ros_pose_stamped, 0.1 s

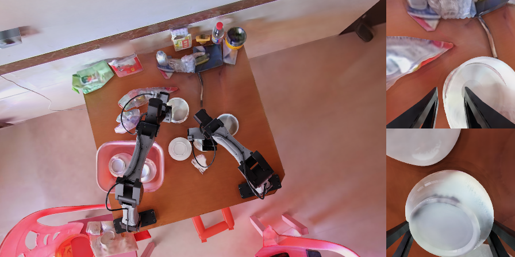R 290 -126 41, -13 17 -98, 96 -22 -17, 95. L 480 17 95, 42 -38 -83, -46 -87 17, 38. Camera 255 -58 1461, 7 -1 -100, -27 -96 -1
right_pose: {position: {x: 0.2898, y: -0.1256, z: 0.0410}, orientation: {x: -0.780, y: -0.616, z: -0.003, w: 0.109}}
right_gripper: {position: 0.0947}
left_pose: {position: {x: 0.4800, y: 0.0174, z: 0.0952}, orientation: {x: 0.933, y: -0.207, z: 0.256, w: 0.146}}
left_gripper: {position: 0.0381}

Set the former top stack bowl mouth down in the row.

right_pose: {position: {x: 0.2878, y: -0.1262, z: 0.0392}, orientation: {x: -0.779, y: -0.618, z: 0.000, w: 0.111}}
right_gripper: {position: 0.0546}
left_pose: {position: {x: 0.4820, y: 0.0168, z: 0.0992}, orientation: {x: 0.933, y: -0.201, z: 0.260, w: 0.148}}
left_gripper: {position: 0.0389}
